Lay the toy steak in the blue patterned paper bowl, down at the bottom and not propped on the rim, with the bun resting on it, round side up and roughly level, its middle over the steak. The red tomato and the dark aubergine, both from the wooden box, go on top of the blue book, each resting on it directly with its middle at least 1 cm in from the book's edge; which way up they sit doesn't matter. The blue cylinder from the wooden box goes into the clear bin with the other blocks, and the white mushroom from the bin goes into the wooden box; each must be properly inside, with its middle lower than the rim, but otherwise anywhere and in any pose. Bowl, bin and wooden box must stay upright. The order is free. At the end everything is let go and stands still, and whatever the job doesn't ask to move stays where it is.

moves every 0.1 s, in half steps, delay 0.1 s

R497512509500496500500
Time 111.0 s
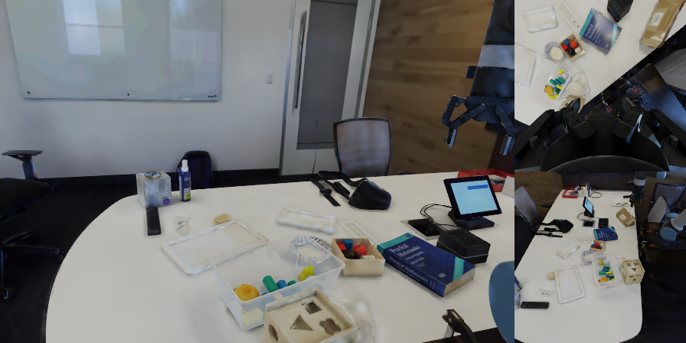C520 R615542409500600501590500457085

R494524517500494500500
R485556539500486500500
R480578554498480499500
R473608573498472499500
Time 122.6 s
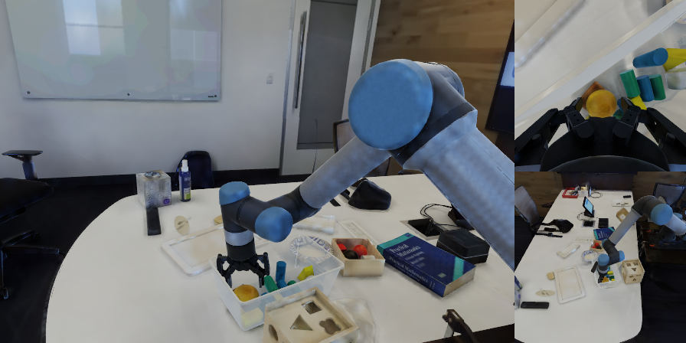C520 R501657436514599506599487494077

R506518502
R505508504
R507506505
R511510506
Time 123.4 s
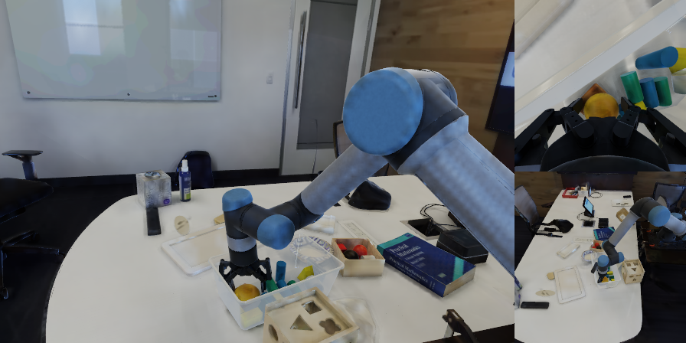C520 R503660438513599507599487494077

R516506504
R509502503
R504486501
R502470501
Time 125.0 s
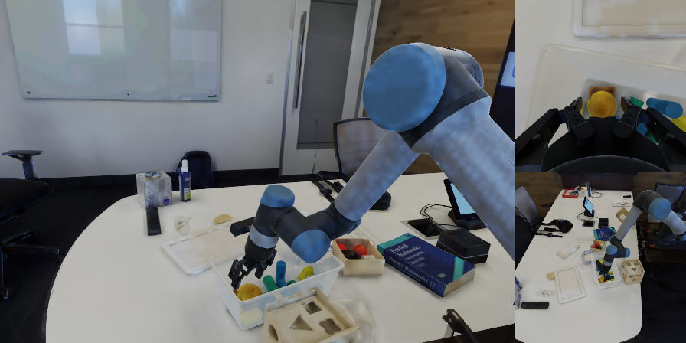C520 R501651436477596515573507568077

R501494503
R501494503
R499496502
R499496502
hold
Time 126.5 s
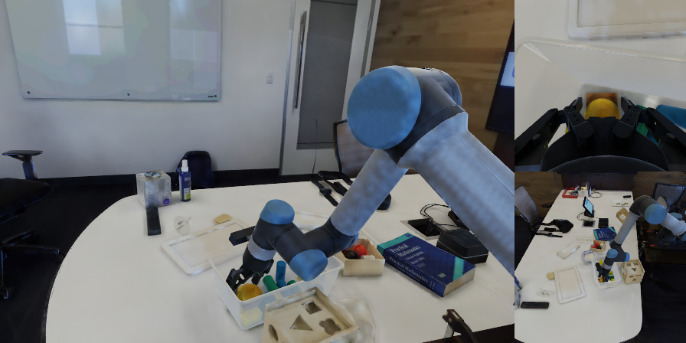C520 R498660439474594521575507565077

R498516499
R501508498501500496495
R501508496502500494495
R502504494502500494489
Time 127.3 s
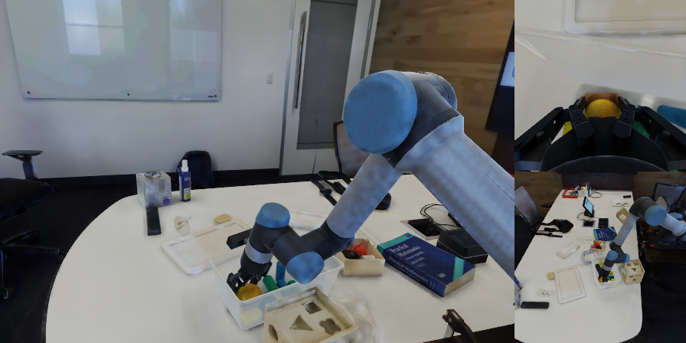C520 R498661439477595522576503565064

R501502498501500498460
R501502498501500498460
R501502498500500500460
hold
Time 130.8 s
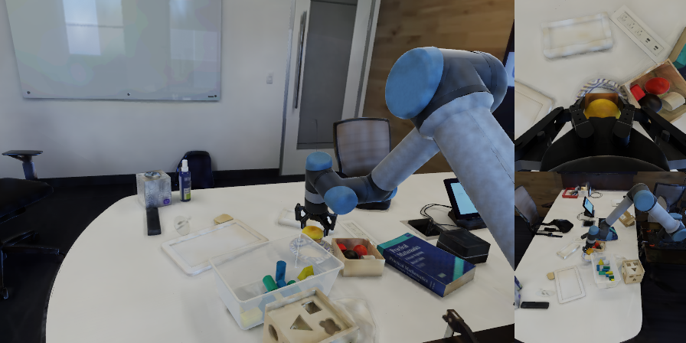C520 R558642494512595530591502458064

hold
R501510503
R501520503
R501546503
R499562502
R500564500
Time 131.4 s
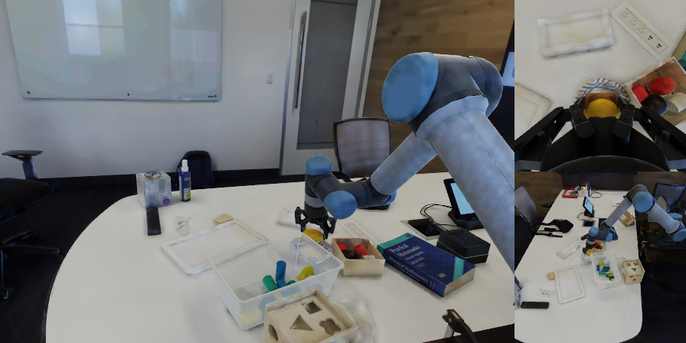C520 R558649494512595530591502458064

R500552500
R500534500
R499524502
R499512502
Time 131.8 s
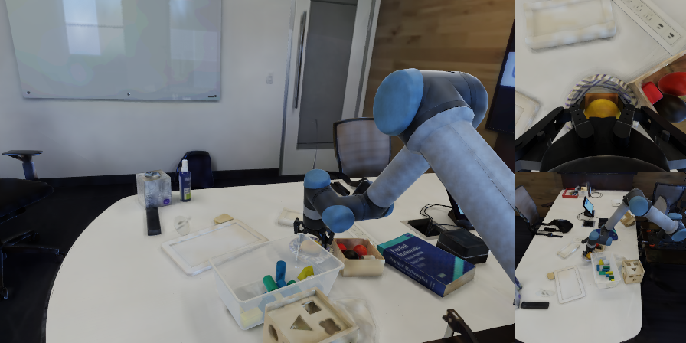C520 R558656494512595530591502458064

R499508502
R499504502500500500514
R500502500500500500509
R500500500500500500509
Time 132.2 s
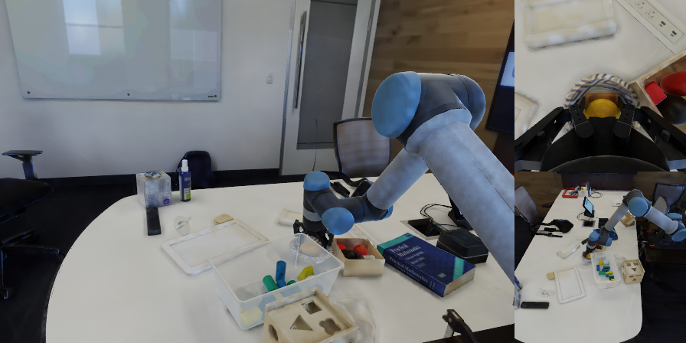C520 R558657494512595530591502458068

R500500500500500500505
hold
hold
hold
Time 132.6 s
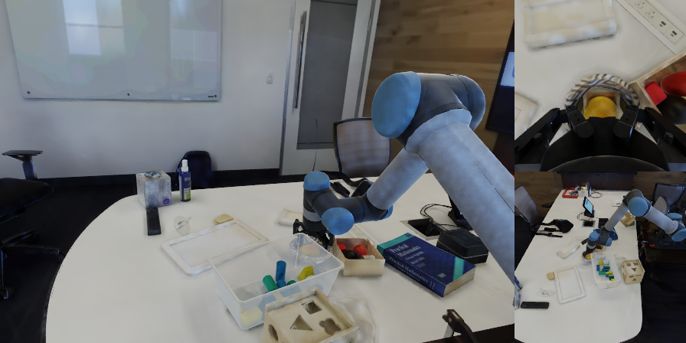C520 R558657494512595530591502458073

hold
R500488500
R500474500
R507438498
R512412496498502499500
R543398488494508500495
R571402481488512498495
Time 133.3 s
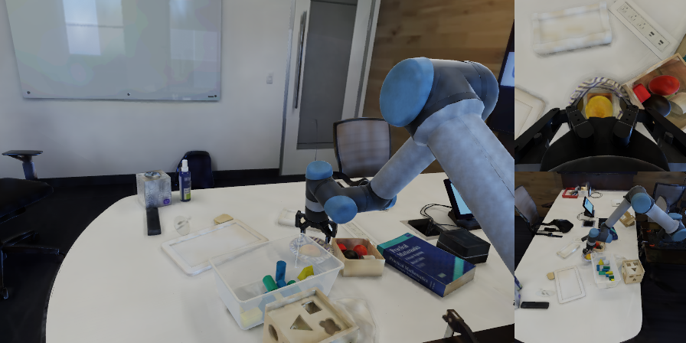C520 R560644493513595528590501456073

R609434470482518497489
R628462466480522497494
R625488467479522499490
R611494471482520497500
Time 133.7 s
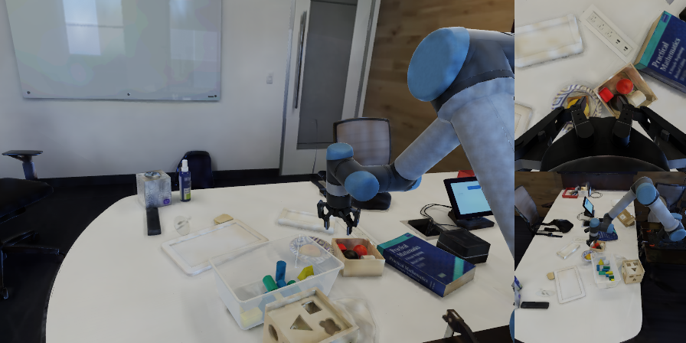C520 R582636488517598514584493446062

R573496480487514500495
R551496485492510499500
R521494495
R510496497
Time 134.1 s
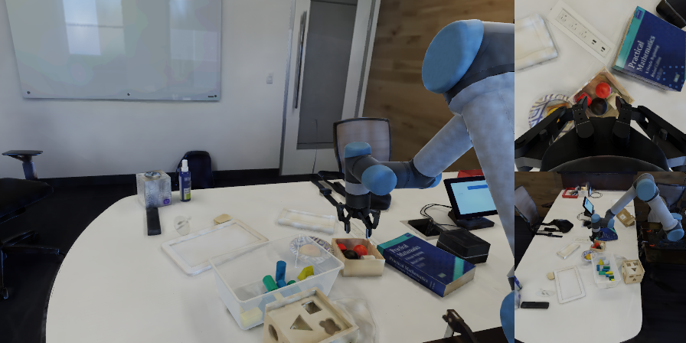C520 R593637485519598506580488441057

R500494500
R500494500
R500494500
R500496500
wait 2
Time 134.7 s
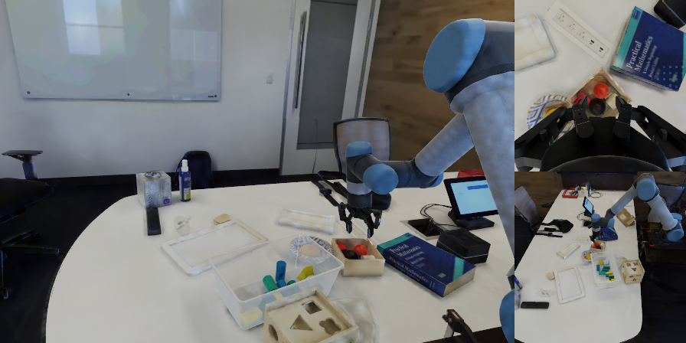C520 R593636485518598506580489441057

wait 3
R502512501
R505526504497498501500
R511560504495498502500
R515586506493498502500
R516586504
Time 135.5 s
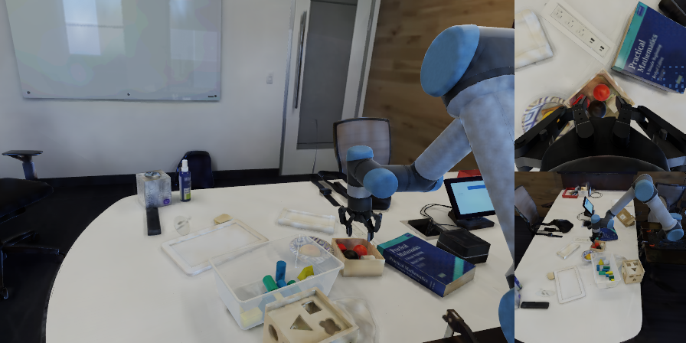C520 R595644485517598504580488441057

R512570502
R508546501
R504536500
R502522501
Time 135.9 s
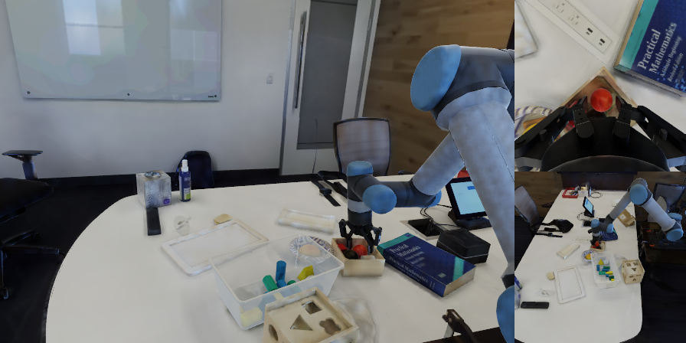C520 R596653486517598504580488442057

R502516501
R502510501499500502460
R500508500499500502460
R501508498500500500460
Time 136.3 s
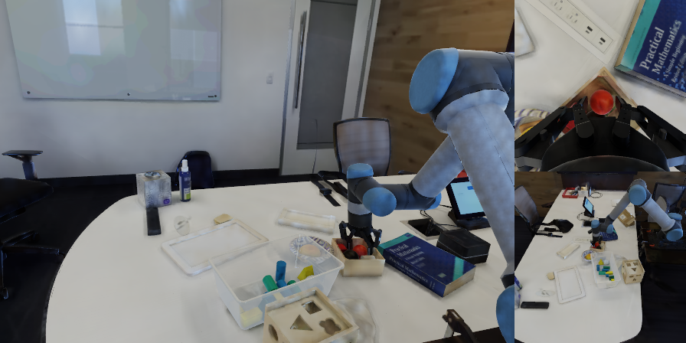C520 R597654486517599504580489442046

R499506497498500499460
R499506497498500499460
R500506496498500499460
R500506496
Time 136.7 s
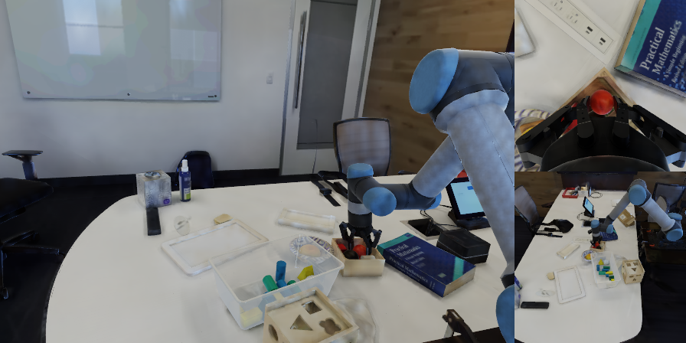C520 R597654486517598504580488441046

R500504496
R500506496
R500506496
R501492498
R503478499
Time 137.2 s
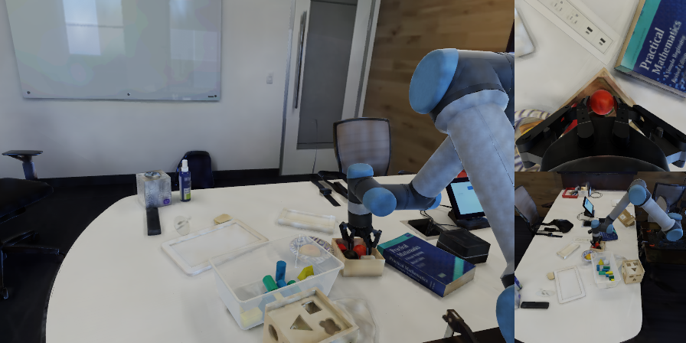C520 R597654486517598504580488441046

R507442505
R511412510
R541390515500514500490
R568388517502526501490
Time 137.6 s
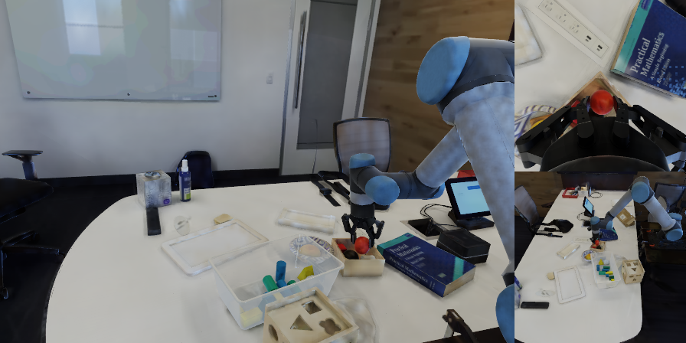C520 R599642487517598502579487440046

R608412514502544501490
R628436511502552501490
R638468507502556501490
R633482504502556501490
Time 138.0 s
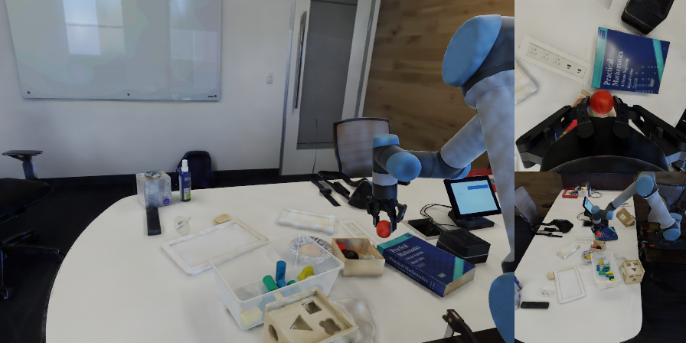C520 R621630489517598497558488419046

R599520503500542500490
R571550503500530500490
R533562504500514500490
R518554504503508499490
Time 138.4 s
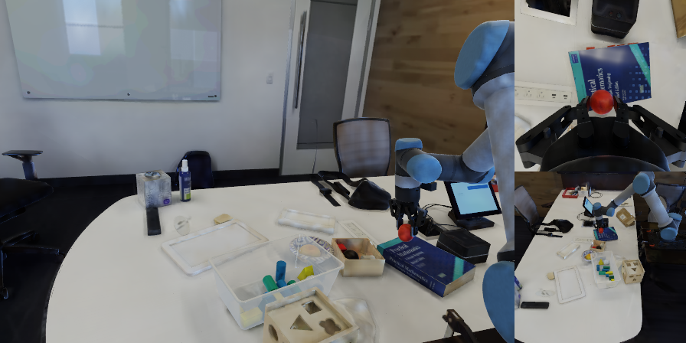C520 R635637489516598494539488409046

R503536503
R501526503
R500514500
R500508500
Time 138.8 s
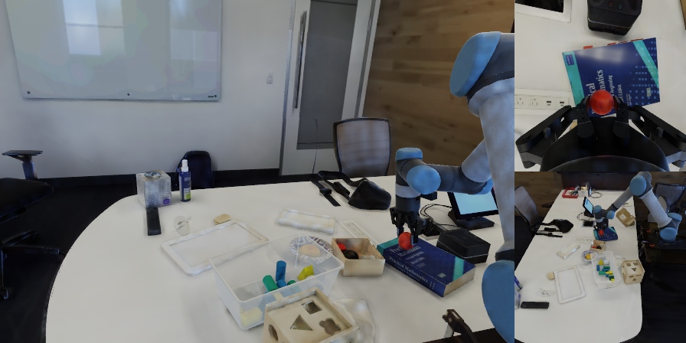C520 R636643489516598494538488408046

R500504500500500500514
R499502502500500500514
R499502502500500500514
R501500503500500500510
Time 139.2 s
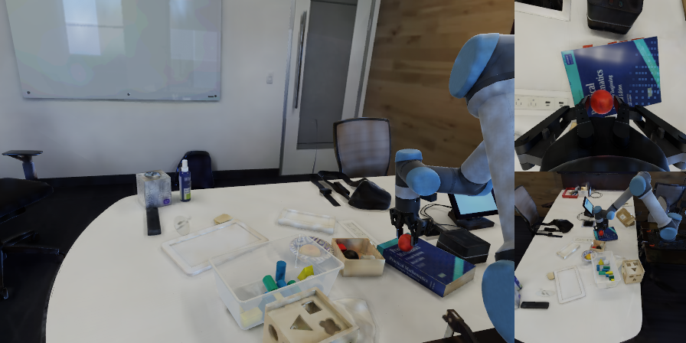C520 R636643489516598494538488408059

hold
hold
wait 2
R500486500
R500472500
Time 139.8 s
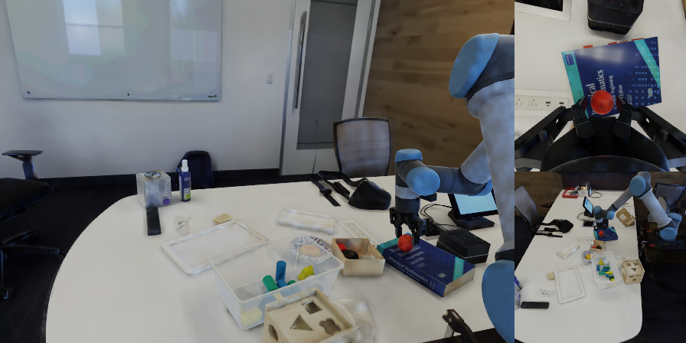C520 R636643489516598494538488408059

R482452497497508503500
R465442496492518504500
R422460490484542509500
R390484487478560513500
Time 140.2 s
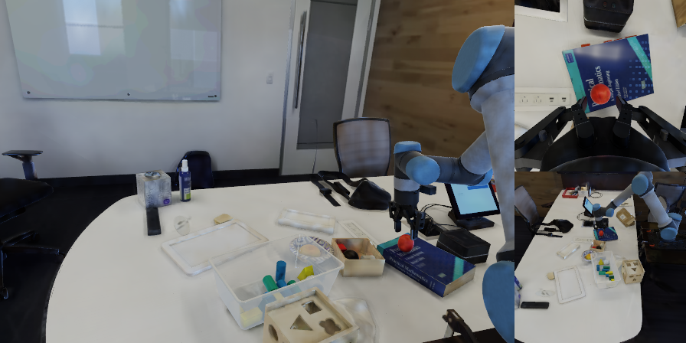C520 R630635488513598487528484405059

R358506481475578523505
R350510479476584525505
R360512480479580527506
R374512483485570524500
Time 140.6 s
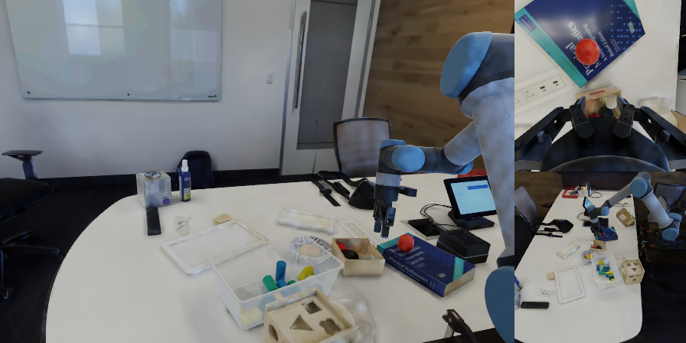C520 R604637484487595471482469407064

R413508487491548518500
R440506490493534512500
R474504495496514505500
R486502497499506502500
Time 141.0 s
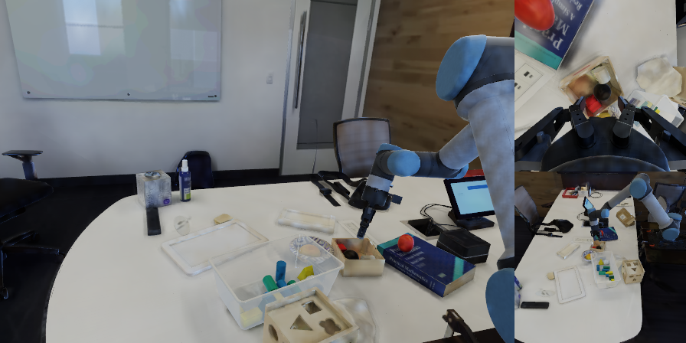C520 R592638483471592472462462415066

R497500497
hold
hold
hold
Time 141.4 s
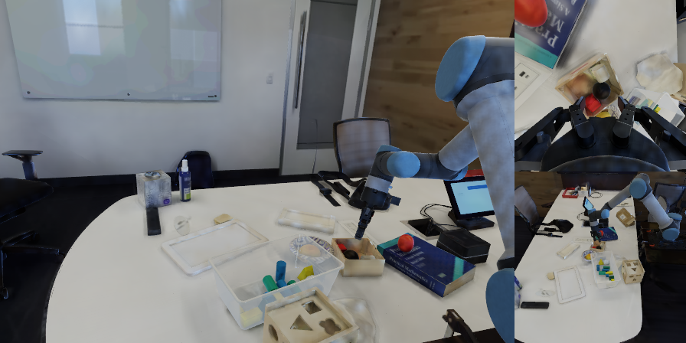C520 R591638482471592472463463415066

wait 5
R497512497
R492524493501498498500
R483556483503498497500
R476578474
R476582472
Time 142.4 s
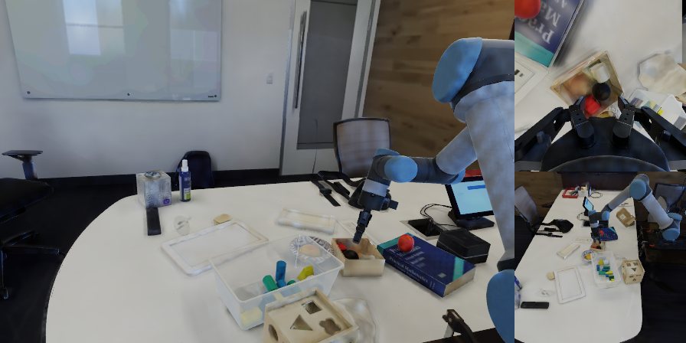C520 R589646480473593474463465414066

R482566479
R490546486
R493534489
R496522492
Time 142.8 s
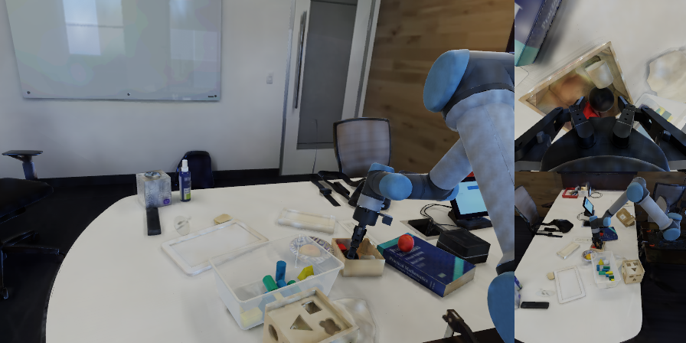C520 R586654478473593474463465414066

R496516494
R498510495498500499460
R500510496498500499460
R501508496500500500460
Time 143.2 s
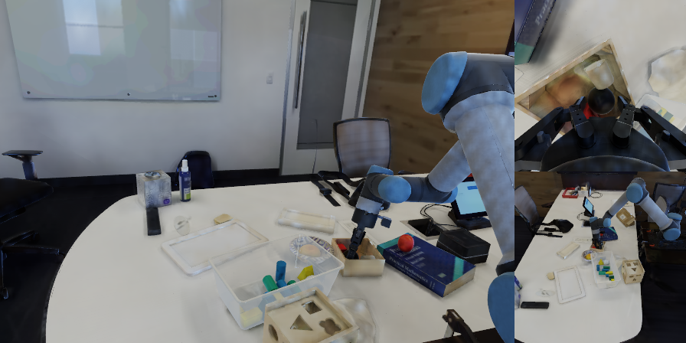C520 R586655477473593474463465414053

R501506496500500500460
R501506496498500499460
R501506496498500499460
R501506498
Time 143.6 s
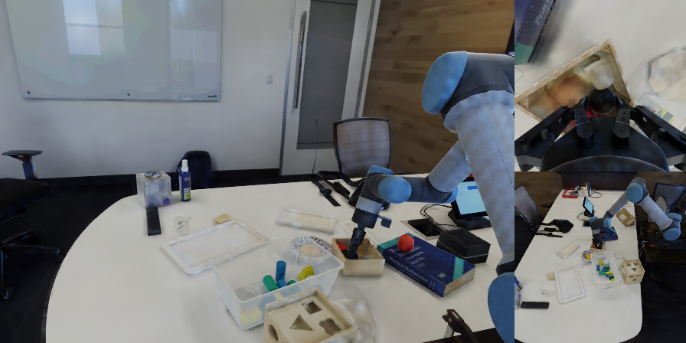C520 R586655477473593474463465414053

R501506498
R501506498
R501506496
R501506496
R501492496
R501476496
R503434497
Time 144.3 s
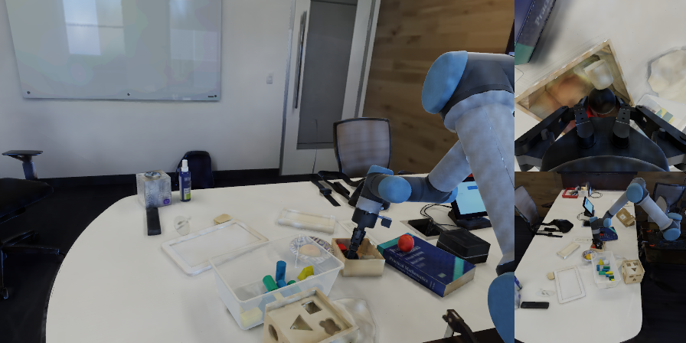C520 R586653477473593474463465414053

R507402498
R542390496
R576400496
R622432494500498500490
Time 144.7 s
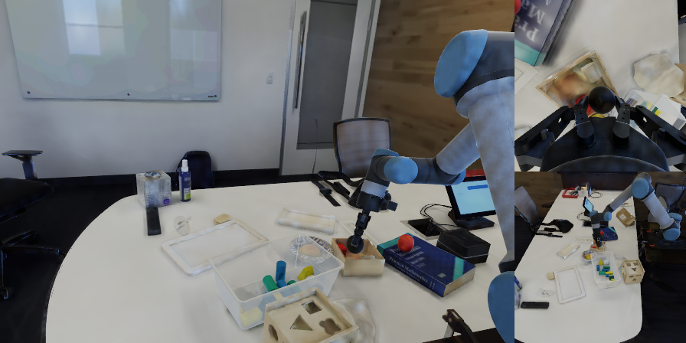C520 R592636476473593474463465414053

R643456493
R661476491
R661476491
R657482492500498500490
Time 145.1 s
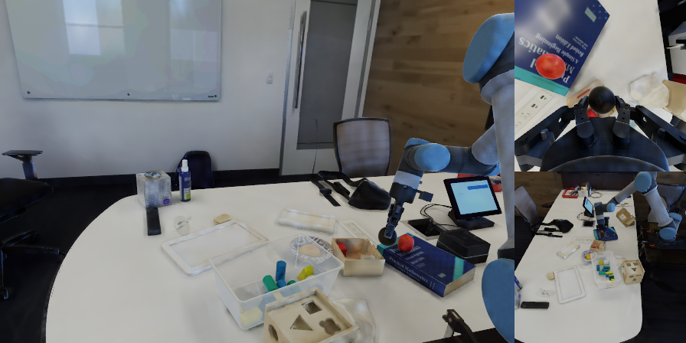C520 R619630475473593473464465414053

R655488491
R624522493
R595552497
R549570499
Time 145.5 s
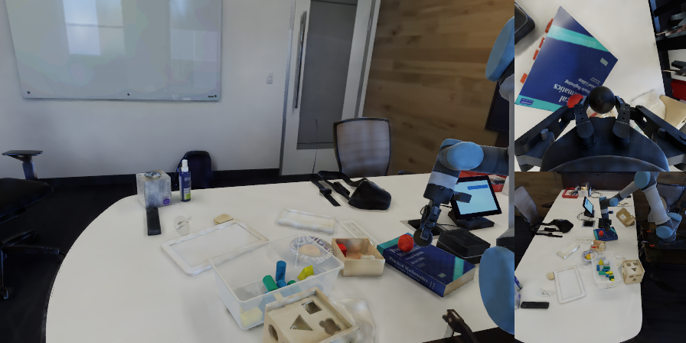C520 R642633473474593473465465413053

R526566499
R507548498
R503534499
R503518499
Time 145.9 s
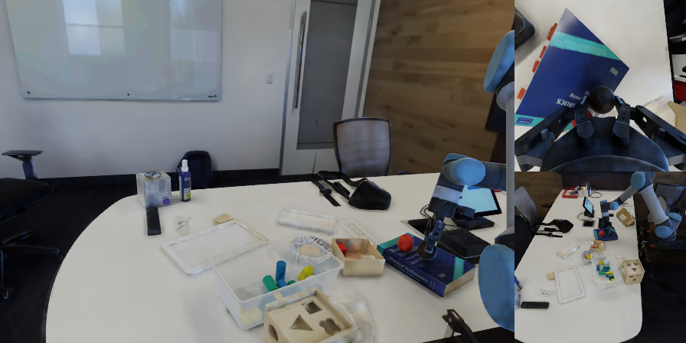C520 R644642473474593474465465413053

R503514499
R503508499498500499514
R503506499500500500514
R503504499500500500514
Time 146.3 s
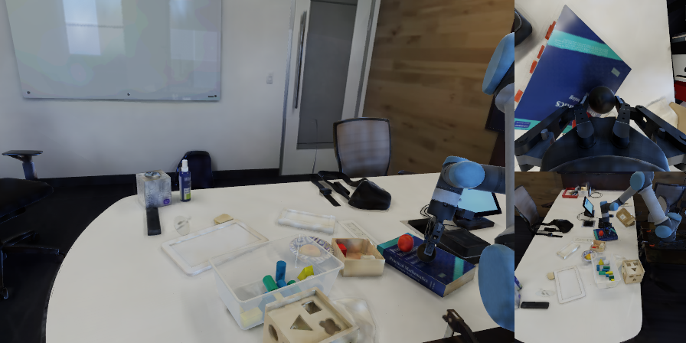C520 R645643473474593473465465413057

R503502499500500500510
R502500501
hold
hold
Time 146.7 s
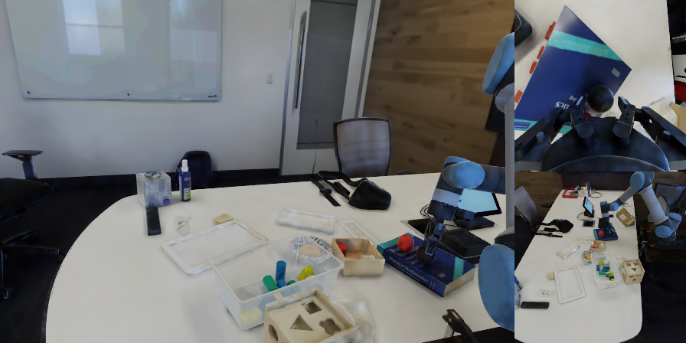C520 R645643473474593473465465413066

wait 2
R500488500
R502474501
R491442501
R482416502501500496500
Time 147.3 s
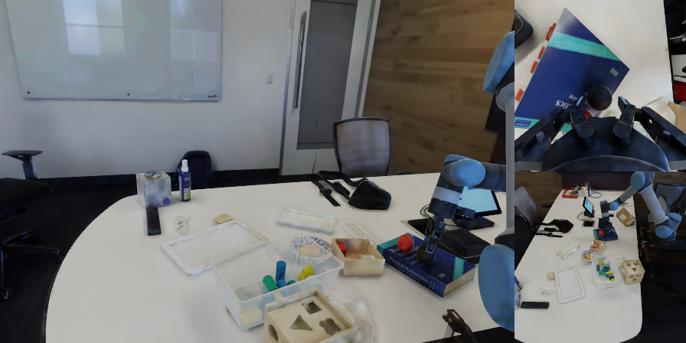C520 R644640473474593473465465413066

R445418492503500491500
R413438481506500485500
R378470467507502481500
R366486465508502479500
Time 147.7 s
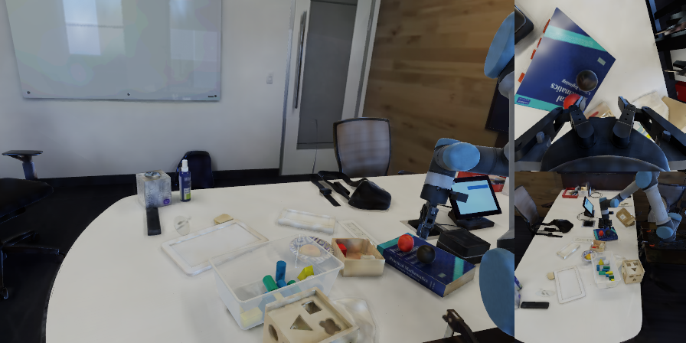C520 R631628470481595475462470413066

R356498462506502479495
R358498462506502479495
R359496460506504479493
R359496460506504477500
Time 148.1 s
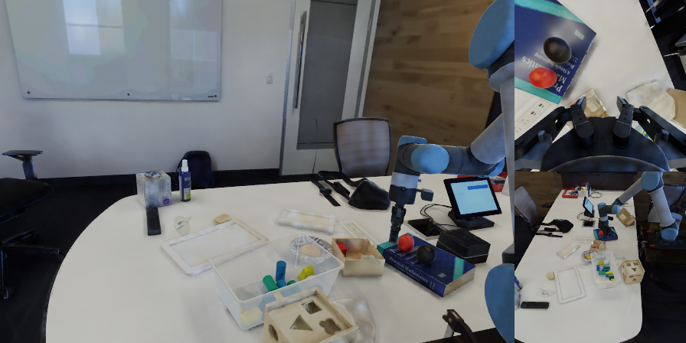C520 R605629463494598479457478412061

R357496460506504477500
R358498458506504477500
R357500460506504479500
R359500460504506478500
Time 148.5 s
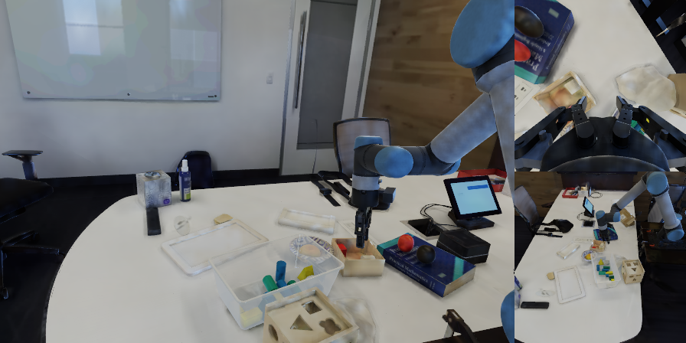C520 R579628456508598482452488413059

R359500460504506478494
R360500459502506477494
R373502463503506480494
R387502466503506482500
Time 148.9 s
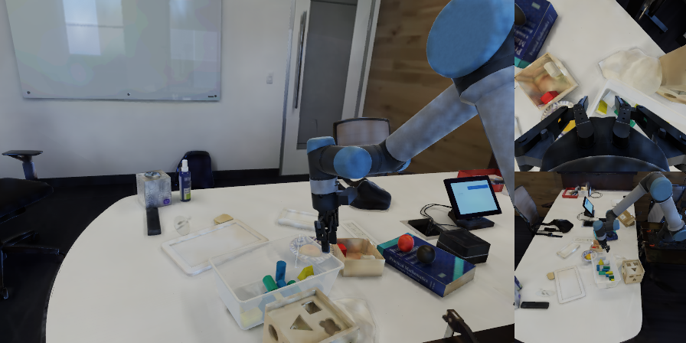C520 R554628449521596483447497415054

R421502477502504488500
R446502484501502492500
R477502494
R489500496
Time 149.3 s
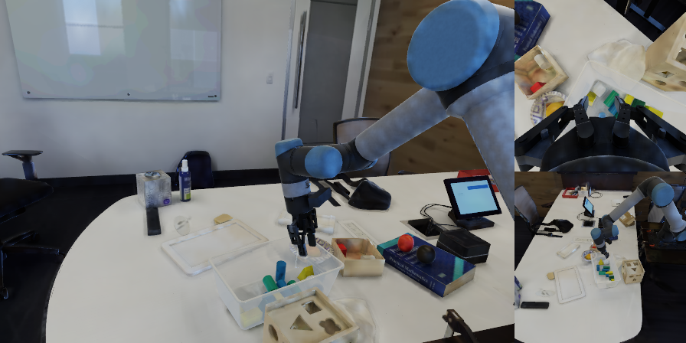C520 R542628445526595484446501416053

hold
hold
R501504496504506501500
R504510495508514503500
R507522492519534507500
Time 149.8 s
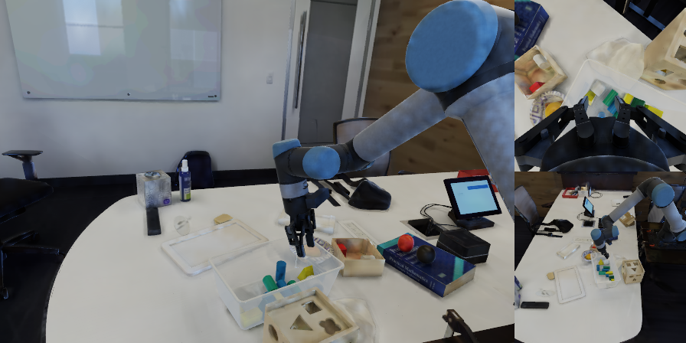C520 R543630445525596485443502418053

R510530491529548509500
R518548487540564508500
R522558487545572506500
R529578491542568501500
